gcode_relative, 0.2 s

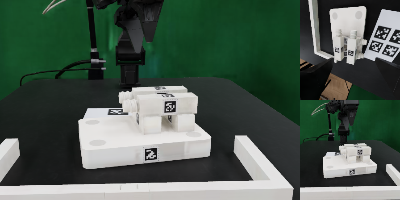R 390 0 173, 32 11 -94, -93 -14 -33, 85. Camera 1009 -67 230, -96 13 -26, 13 99 1

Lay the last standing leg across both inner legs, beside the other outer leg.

M2
